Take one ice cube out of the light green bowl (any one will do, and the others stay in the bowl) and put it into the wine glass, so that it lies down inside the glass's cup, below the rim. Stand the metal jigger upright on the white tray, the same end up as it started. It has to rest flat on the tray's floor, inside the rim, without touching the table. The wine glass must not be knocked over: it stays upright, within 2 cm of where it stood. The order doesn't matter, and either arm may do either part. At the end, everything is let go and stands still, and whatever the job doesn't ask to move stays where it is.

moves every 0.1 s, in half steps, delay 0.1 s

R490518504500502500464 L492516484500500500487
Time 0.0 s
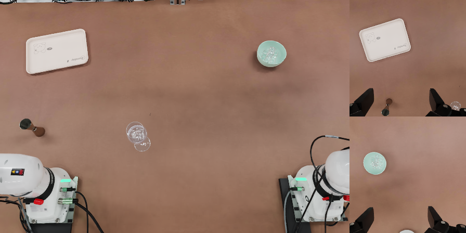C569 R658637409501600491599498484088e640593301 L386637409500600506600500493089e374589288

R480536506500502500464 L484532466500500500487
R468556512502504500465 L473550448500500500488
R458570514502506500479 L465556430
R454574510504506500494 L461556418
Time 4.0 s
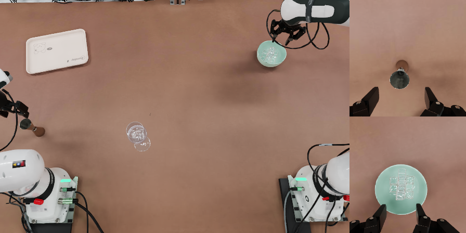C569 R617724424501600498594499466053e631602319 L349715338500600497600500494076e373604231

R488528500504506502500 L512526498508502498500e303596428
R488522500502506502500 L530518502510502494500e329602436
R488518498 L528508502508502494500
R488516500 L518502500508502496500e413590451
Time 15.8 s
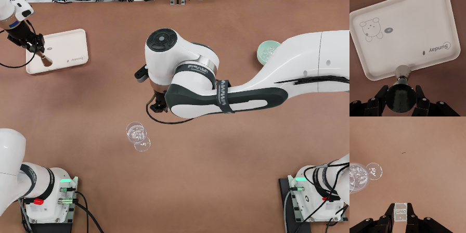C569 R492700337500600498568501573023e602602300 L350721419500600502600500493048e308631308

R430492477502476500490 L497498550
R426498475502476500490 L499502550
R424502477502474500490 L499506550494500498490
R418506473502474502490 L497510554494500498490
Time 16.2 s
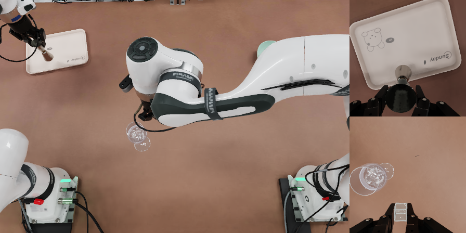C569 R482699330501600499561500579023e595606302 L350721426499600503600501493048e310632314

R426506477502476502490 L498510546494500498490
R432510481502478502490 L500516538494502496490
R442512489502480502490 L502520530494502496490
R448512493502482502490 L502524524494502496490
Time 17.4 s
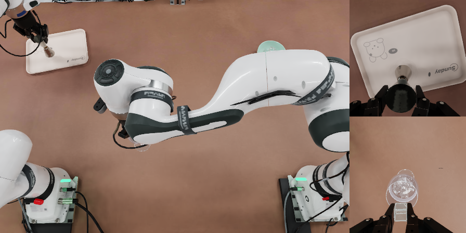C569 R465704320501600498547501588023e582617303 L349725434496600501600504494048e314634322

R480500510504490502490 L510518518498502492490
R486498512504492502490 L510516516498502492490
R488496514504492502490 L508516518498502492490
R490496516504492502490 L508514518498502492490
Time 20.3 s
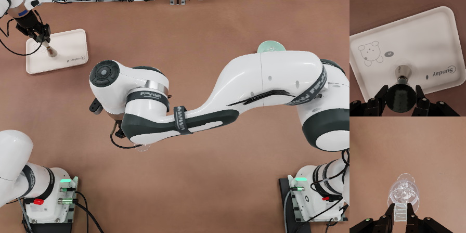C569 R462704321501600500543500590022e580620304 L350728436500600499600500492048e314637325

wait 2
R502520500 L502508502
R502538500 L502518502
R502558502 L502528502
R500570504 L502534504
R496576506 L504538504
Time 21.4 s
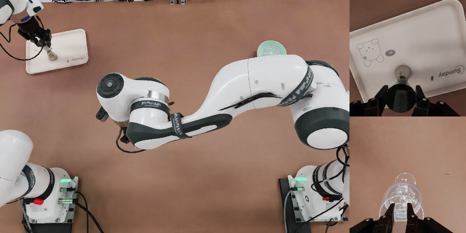C569 R463719320503600499542500591022e578623305 L348734435498600499600502491048e314638325

R494500506502504504490 L516510512500496496490
R494500506502504504490 L516510512500496496490
R494500506502504504490 L514510512500496496490
R498500506502504504490 L510508512
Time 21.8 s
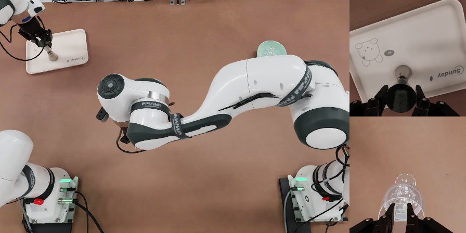C569 R463719320502600499542500591022e578623306 L349735435498600499600502492048e314638325

L506506512
R504500502502502502514 L504506508500498494530
R506498500502500500506 L504506506500500496530
R506496500500500500506 L504508504500500496530
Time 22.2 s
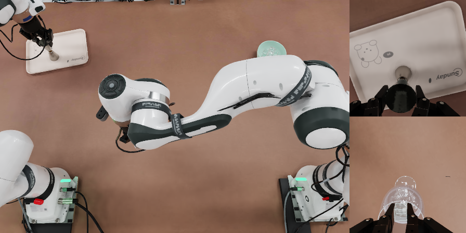C569 R462720321500600500544500590024e578623306 L349735436498600500600502493051e314639326

R504496500 L504506504500500496522
R504500498 L502504502500500498509
R502502498
L498494500
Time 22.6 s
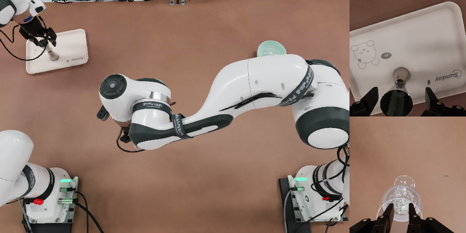C569 R463719321500600500543500590028e579622306 L350736437500600499600500494077e314641326

L498492498
L500492498
R498498496 L498494496
R498498496 L496496496
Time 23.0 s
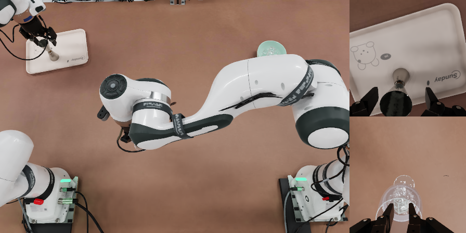C569 R463720321500600500544500590028e579622306 L350736437501600500600499493077e314641326

R498498496 L496498494
R506474494 L496478488
R512452492 L498458480
R514414492 L496428480
R516384490 L494404478
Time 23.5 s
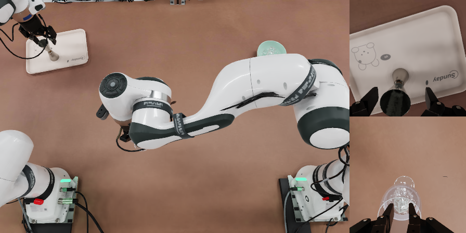C569 R463716322499600501544500590028e580621305 L351733438501600501600499493077e314640326

R516378490 L494400478
R510382490 L494404476
R504408492494498496540 L494422478
R500432492494498496540 L496436480
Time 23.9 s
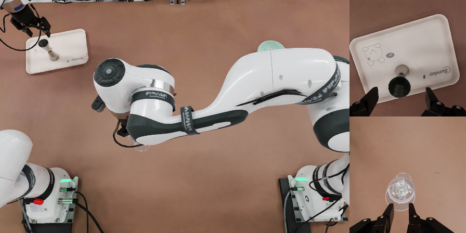C569 R465698321499600503545498589028e584615302 L350719437500600502600500494077e314636323

R496464492492496496540 L498460482494504500500
R494484492492496498530 L498478482494504498500
R494496490492496498518 L500490482494504498500
R494500490492496498506 L500496482494504498500
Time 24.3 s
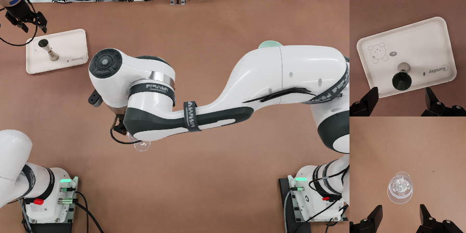C569 R465692322499600503545498589068e584614302 L350714437499600502600501495077e315633322

R494500490492496498500 L500496484494504498500
R494500490492496498500 L500496484494504498500
R494500492494496498500 L498494486
R492502496 L494496492
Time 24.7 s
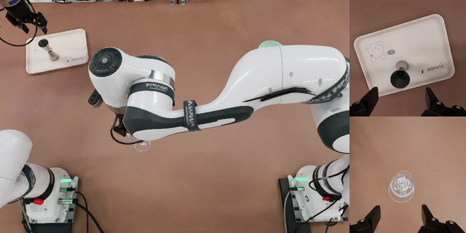C569 R465692321500600501545499589070e584614302 L351714436501600500600499493077e315633322

R492502498 L494496494
R494504498 L496498498
R496502498
hold
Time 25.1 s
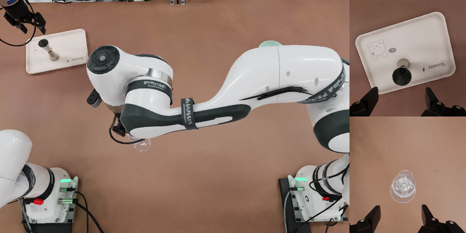C569 R464692321500600499544501590070e583616302 L350713435500600499600500493077e316631321

L504504500
R502498502 L506504500
R504498502 L506504500
R504498502 L506504502
R504500502 L504502502
R504500502 L504502502
R504498502 L502502502
hold
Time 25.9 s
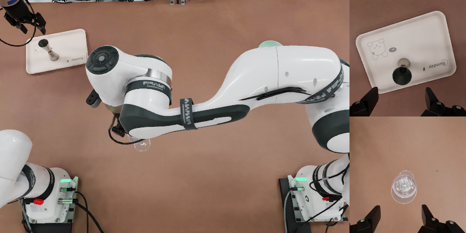C569 R464692320500600499544501590070e583616302 L350713435500600499600500493077e316631321

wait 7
R504502500
R502504500
R502504498
hold
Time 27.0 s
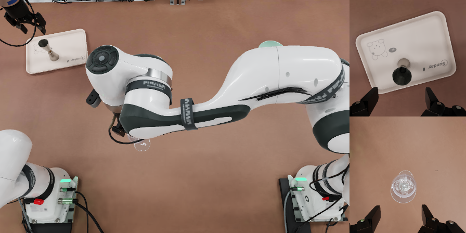C569 R464692321500600500544500590070e583616302 L350713435500600499600500493077e316631321

hold
hold
hold
hold
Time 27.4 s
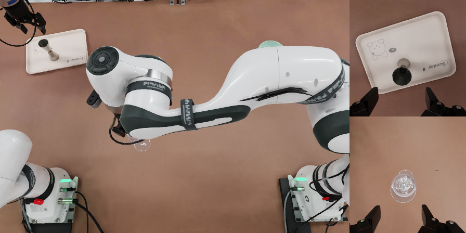C569 R465692320501600500544500590070e583616302 L350713435500600499600500493077e316631321

hold
hold
hold
hold
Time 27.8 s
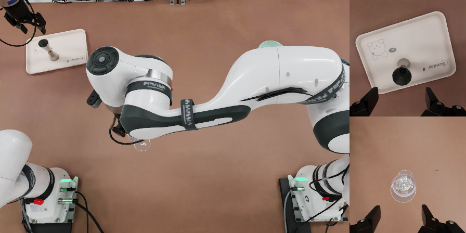C569 R465692320501600500544500590070e583616302 L350713435500600499600500493077e316631321

done
